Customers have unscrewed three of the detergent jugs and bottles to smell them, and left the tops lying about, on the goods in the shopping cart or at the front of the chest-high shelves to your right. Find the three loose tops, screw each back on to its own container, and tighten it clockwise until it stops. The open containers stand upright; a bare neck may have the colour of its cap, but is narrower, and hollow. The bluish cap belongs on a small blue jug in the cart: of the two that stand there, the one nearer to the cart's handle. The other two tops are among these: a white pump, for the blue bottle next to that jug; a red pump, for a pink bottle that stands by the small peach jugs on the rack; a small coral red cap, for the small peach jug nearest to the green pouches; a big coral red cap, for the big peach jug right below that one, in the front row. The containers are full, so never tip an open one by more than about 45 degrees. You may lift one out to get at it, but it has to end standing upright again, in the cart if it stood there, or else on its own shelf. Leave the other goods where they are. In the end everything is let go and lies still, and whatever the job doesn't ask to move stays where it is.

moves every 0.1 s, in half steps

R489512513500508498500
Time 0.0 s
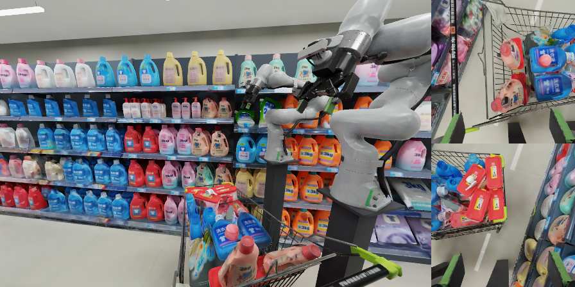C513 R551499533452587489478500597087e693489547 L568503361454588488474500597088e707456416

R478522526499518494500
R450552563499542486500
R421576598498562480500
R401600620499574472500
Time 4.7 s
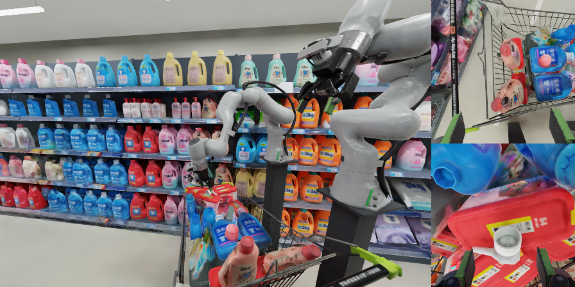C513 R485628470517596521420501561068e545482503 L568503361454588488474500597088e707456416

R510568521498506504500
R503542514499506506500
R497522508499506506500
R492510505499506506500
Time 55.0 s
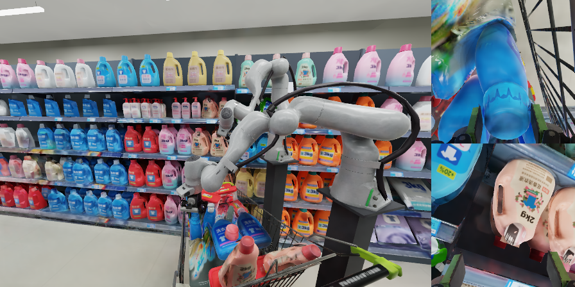C513 R520549547505551586408536484086e596432525 L471645426500600505401499516054e570514413

L504518500498606500490
L504518500498606500490
L504518500498606500490
L502518500496574500490
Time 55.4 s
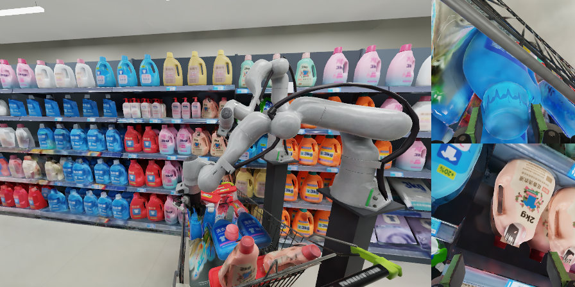C513 R520549547505551586408536484086e596432525 L472645426503600505423499564054e569515410

L500518498496544502490
L500518498496520502490
L500518498496512502490
L500518498496508502490
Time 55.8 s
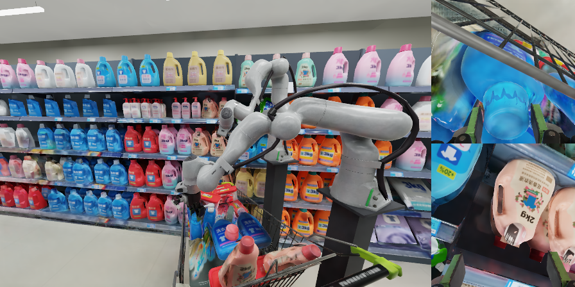C513 R520549547505551586408536484086e596432525 L472645426503600504431499572054e569515410

L500518498498506502490
L502518498
L502518498
L502518500
L502518500
L502518500
L502518500
L504518500
L504516500498526502490
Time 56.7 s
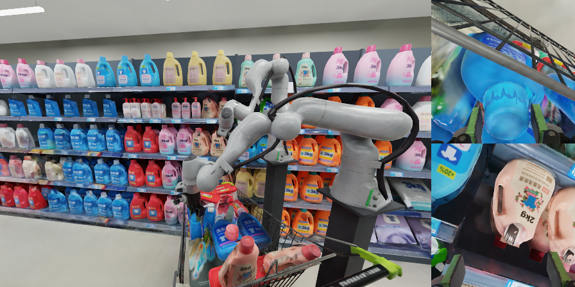C513 R520549547505551586408536484086e596432525 L471645426503600504433499574054e569516410

L502514500498550502490
L502514500498566500490
L502514500500572500490
L502514500500576500490
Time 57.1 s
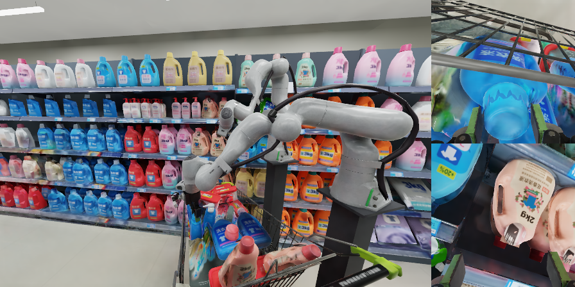C513 R520549547505551586408536484086e596432525 L472645426504600502460500592054e569516409

L500514498500578502490
L500514498500554502490
L498514500500532502490
L496514500500514502490
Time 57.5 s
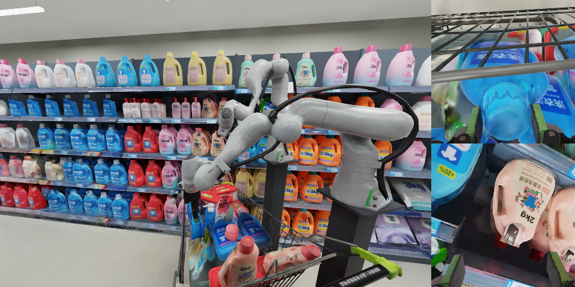C513 R520549547505551586408536484086e596432525 L472645426505600501484500599054e569517408

L496514500500508504490
L496514500500506504490
L496514500500506504490
L496514500
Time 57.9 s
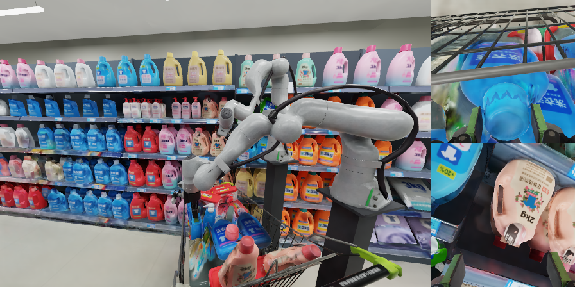C513 R520549547505551586408536484086e596432525 L472645426506600501486500599054e569517408

L496514500
L496514500
L496514500
L496514500
L496514500
L496514500
L498514500500526504490
L500514500500550504490
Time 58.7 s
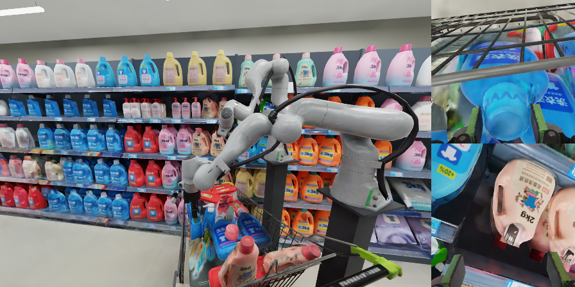C513 R520549547505551586408536484086e596432525 L472645426506600501489500599054e569517408

L502512500500568504490
L502512500502578502490
L502512500502558502490
L504512500500534502490
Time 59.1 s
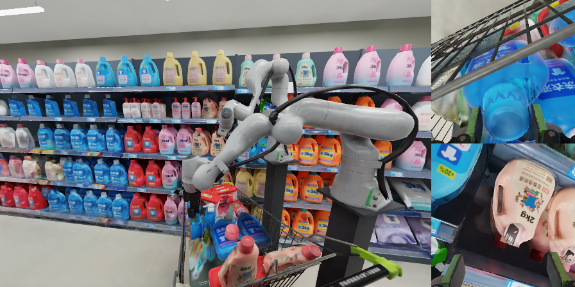C513 R520549547505551586408536484086e596432525 L472645426505600500521499598054e569517407

L504512500500518502490
L504512500500512502490
L504512500500508502490
L504512500500508502490
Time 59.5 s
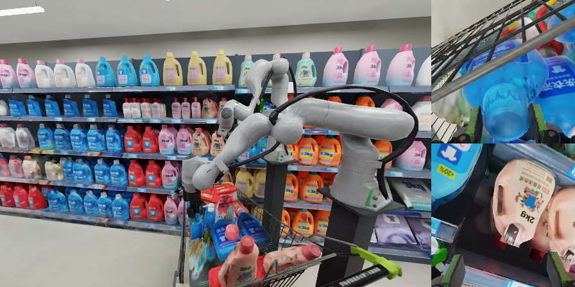C513 R520549547505551586408536484086e596432525 L472645426505600500526499596054e569517407

L504512500500506502490
L504512500
L504512500
L504512500
L504512500
L504512500
L504512500
L504512500500528502490
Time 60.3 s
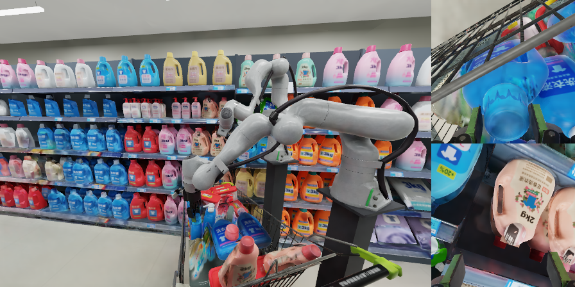C513 R520549547505551586408536484086e596432525 L472645426505600500529499596054e569517406

L504512500500554502490
L504512500500572502490
L502512500500582502490
L504512496498560500490
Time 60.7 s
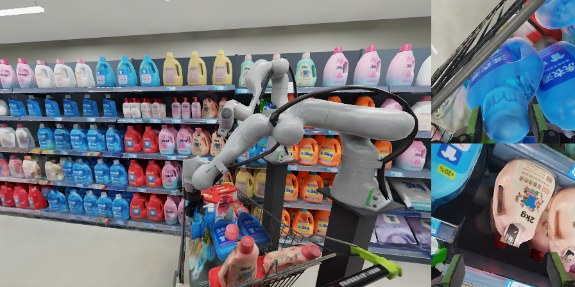C513 R520549547505551586408536484086e596432525 L472645427504600500555498584053e569517406

L503512494498542500490
L505510491496526500490
L505510491496520500490
L505510491496518500490
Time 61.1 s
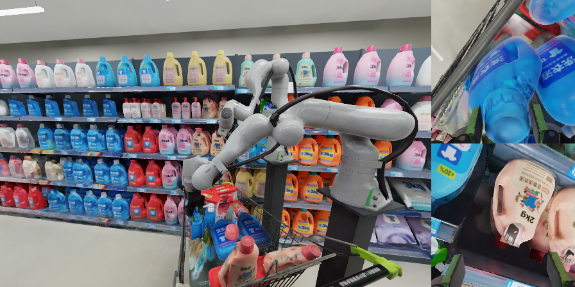C513 R520549547505551586408536484086e596432525 L472645427504600500561498579054e569517405

L505510491496516500490
L505510491496514500490
L505510489498512500490
L505510489498510500490
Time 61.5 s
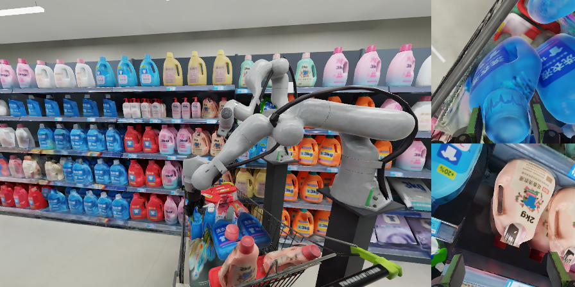C513 R520549547505551586408536484086e596432525 L472645427504600499564498577054e569517405

L505510489498508500490
L505510489498508500490
L505510489498508500490
L505510489498508500490
L503506494498508500490
L502500498498506500490
L504500496498506500517
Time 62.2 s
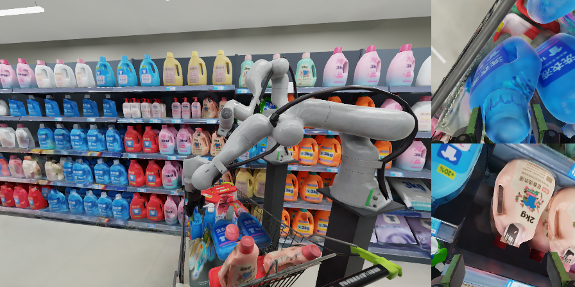C513 R520549547505551586408536484086e596432525 L472645427504600499564498576054e569517405

L504500496498506500517
L504500496498506500517
L502500498498504500511
L500494502
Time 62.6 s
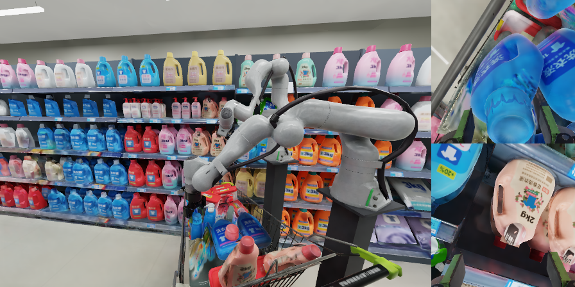C513 R520549547505551586408536484086e596432525 L473647426504600499568498574070e569518405

L498488504
L499488506
L501488506
L500488504
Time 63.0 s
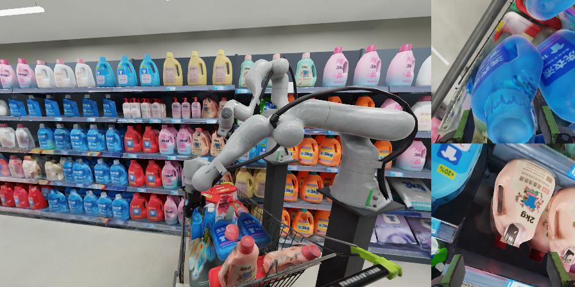C513 R520549547505551586408536484086e596432525 L472646427503600499568499573070e569518405

L500490502
L504492500
L506484499
L508474499
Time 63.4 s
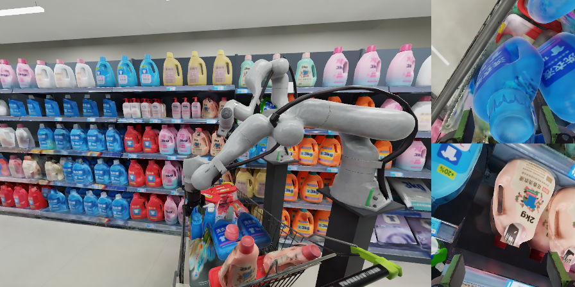C513 R520549547505551586408536484086e596432525 L471645427503600499567499574070e569517405

L512442499
L514414497
L540406480500512500500
L567410461502524502500
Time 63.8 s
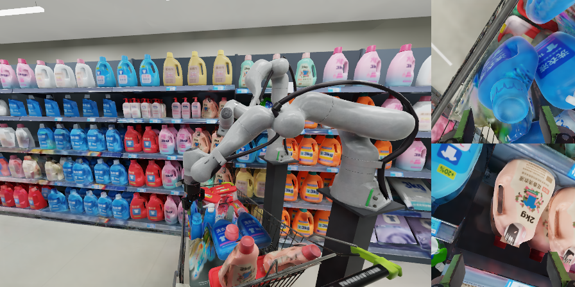C513 R520549547505551586408537484086e596432525 L470636427502600498567500574070e568509405

L603432440504538504506
L632450427508550503506
L649460419511556505509
L655462421511560507500
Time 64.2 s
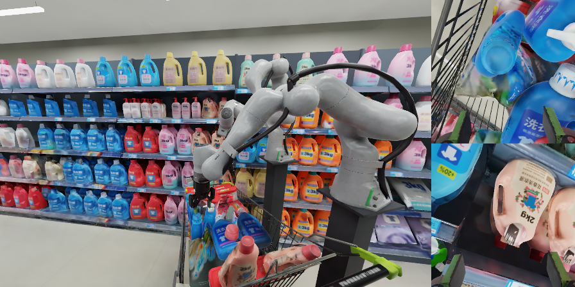C513 R520549547506551586408537484086e596432525 L482628418498600499581502559076e571488397

L653458423511560507506
L648456426509560509500
L640454428509560509506
L632454429509558509500
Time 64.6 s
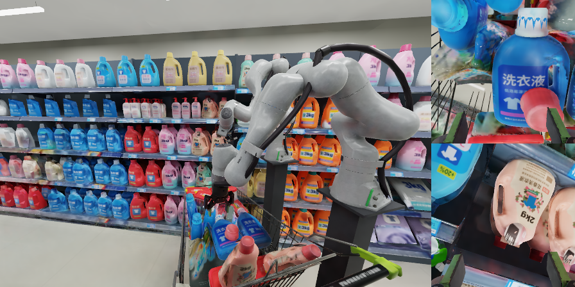C513 R520549547506551586408537484086e596432525 L505623406494600505596504529084e580472383

L614458437509550509505
L595462445507544509500
L566470459505532508500
L544476474505524506500
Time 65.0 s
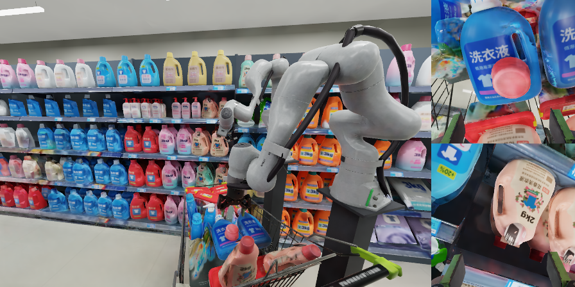C513 R520549547506551586408537484086e596432525 L519620398492599510599507510088e587464374

L521482486503516506500
L505486493502510504500
L497490494500506504500
L493492493500504504500
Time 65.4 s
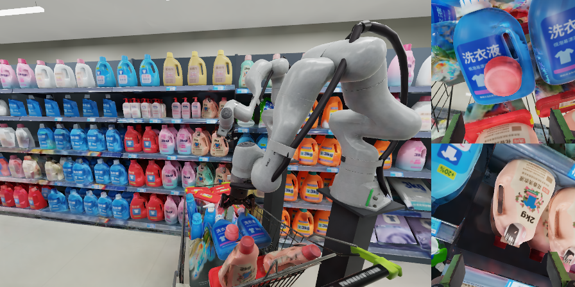C513 R520549547506551586408537484086e596432525 L522619398492599511600507506088e589463373

L493492489
L493492489
L495492488
L497494490
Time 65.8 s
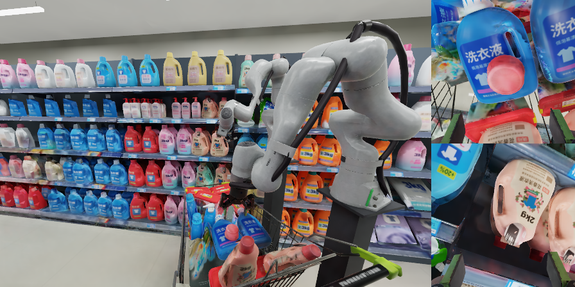C513 R520549547506551586408537484086e596432525 L521618397491599511600508504088e589463373

L499498494
hold
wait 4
L498516502
L496530504
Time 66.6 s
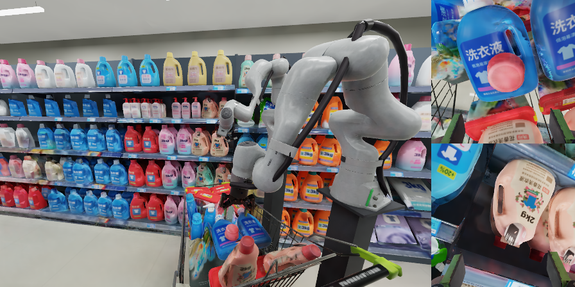C513 R520549547506551586408537484086e596432525 L521618396491599511600509504088e589463372

L493562511502502498500
L490596519
L482622526506502497500
L474640527506502497500
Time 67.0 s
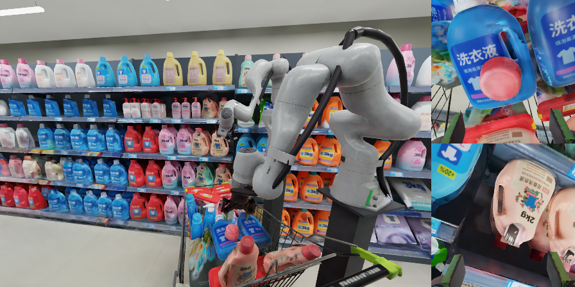C513 R520549547506551586408537484086e596432525 L522626397492599512600508504088e585468373

L472628523
L471608517
L475580510
L477558508
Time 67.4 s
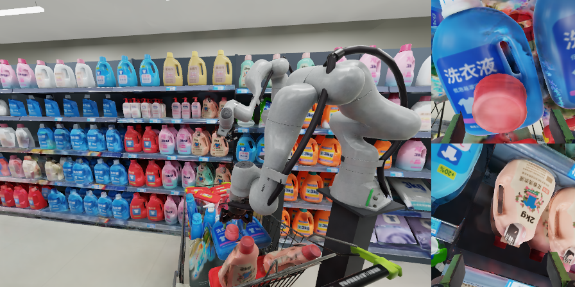C513 R520549547506551586408537484086e596432525 L521639400493599515600507504088e579479373

L480538504
L484530504
L486524503
L490524503
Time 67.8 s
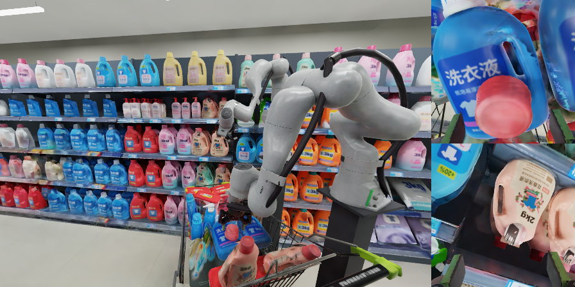C513 R520549547506551586408537484086e596432525 L520640400493599515600507504088e578481373

L490524505
L490524505
L492524505
L494518505
L496512502
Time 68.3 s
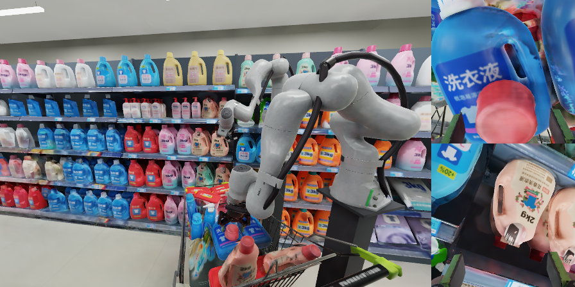C513 R520549547506551586408537484086e596432525 L519643400493599514600507503088e576484374

L498504498
L498496498
L500494498
L502492500
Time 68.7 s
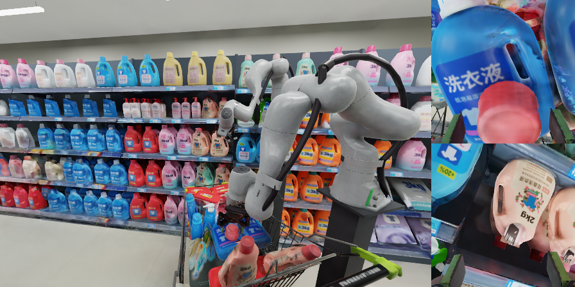C513 R520549547506551586408537484086e596432525 L518644400493599514600507502088e576485374

L502494500
L504494500
L504494500
L504494500
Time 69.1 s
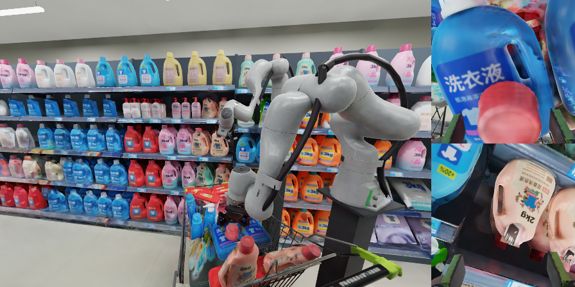C513 R520549547506551586408537484086e596432525 L518644400492599514600507503088e576485374

L504494500
L504494500
L506486499
L508476499
L510478499500500500460
L510482499500500500460
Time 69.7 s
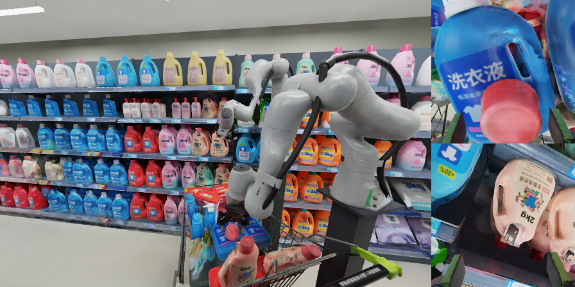C513 R520549547506551586408537484086e596432525 L518642400492599514600508503078e576484374

L512488501500500500460
L510492501500500498460
L510496501500500498460
L508496499500500498460
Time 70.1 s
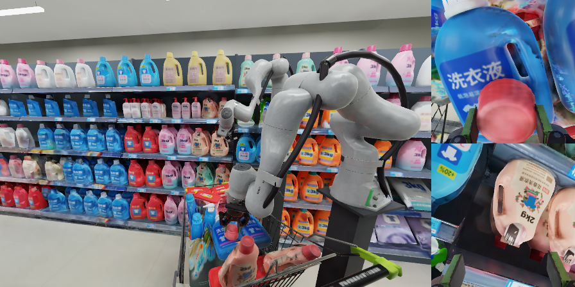C513 R520549547506551586408537484086e596432525 L518642400492599514600508503060e577483374

L508496499500500500460
L506496499
L502496498
hold
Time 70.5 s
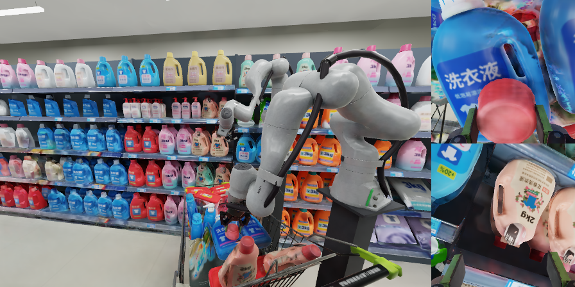C513 R520549547506551586408537484086e596432525 L519641400492599514600507503060e577482374

hold
L496488500
L494478503
R503500488500494500500 L489444507
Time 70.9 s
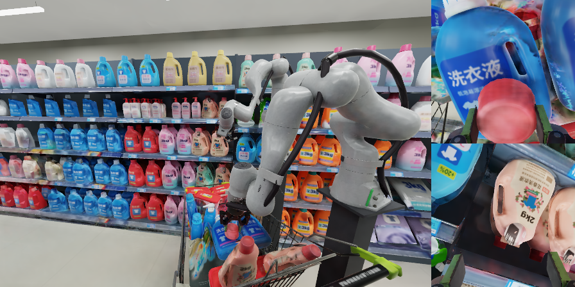C513 R520549547506551586408537484086e596432525 L519640400492599513600508503060e577481375

R508502477502488502500 L485414511
R519502444507474505500 L479390534503504494490
R530504419509462509500 L475374553503508490490
R542504397513450515500 L470370581505514485490
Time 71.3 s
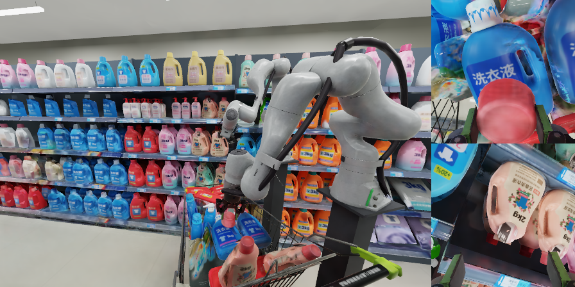C513 R521549540499550586410537477086e597432523 L515627404492599514600508502060e582473373

R546500391514444519500 L464372604509520485490
R546498391514440521500 L461378618510524483490
R542496395514440521500 L454382623512524483490
R536496396514440521500 L450384625514524483490
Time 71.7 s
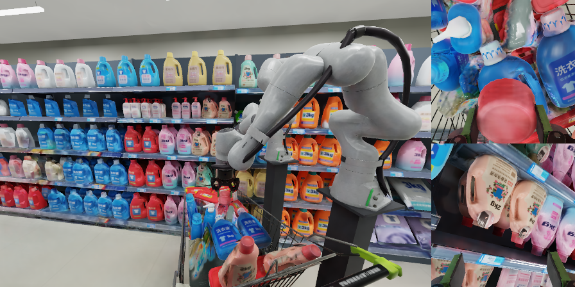C513 R529551518469543585418534453086e603432520 L510605422502599516600499492060e587463376

R530498395512440519500 L450382625515524485490
R522500391512442519500 L460380626517524484490
R515502388512444519500 L470378629517524484490
R509506385512446519500 L485376634516524482490
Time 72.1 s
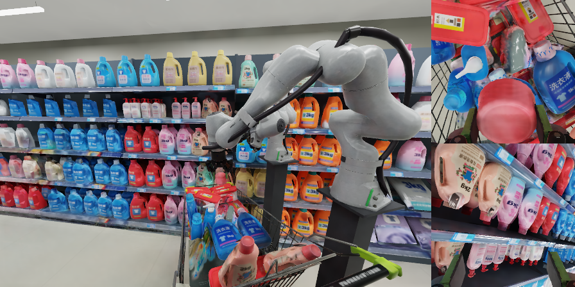C513 R534549501444535575432532434086e607432516 L506587439511598519598492481060e588460380

R504514379512446517500 L497372637516524482490
R496520374512448517500 L505372638518524482490
R491524368512450517500 L511372636519524484490
R487524365511452515500 L511384617519522484490
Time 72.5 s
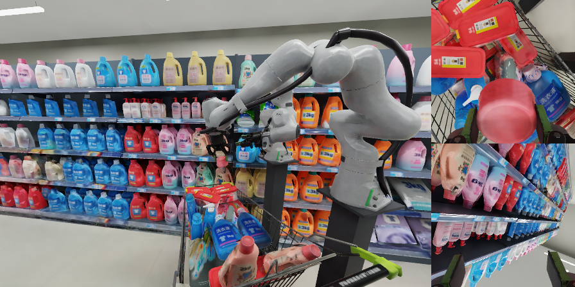C513 R535549483424527559449532420086e606434510 L509570457521596520595486471060e589458386

R485528363511454515500 L510398604517520486490
R486528377509460513500 L503424578517516488490
R490526392507466511500 L500442560517514490490
R492524418505474510500 L496462543515510493490
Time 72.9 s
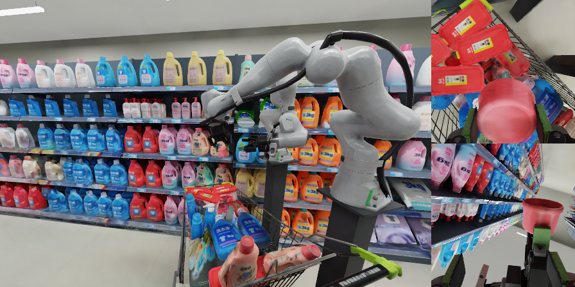C513 R533550466413520545463535414086e603437501 L510560466525595520592483466060e589457390

R492520440503478508500 L495474531515508493490
R494518462501484506500 L495482527515506493490
R496516476498488504500 L495484527516506494490
R496514482498492504500 L493484527516506494490
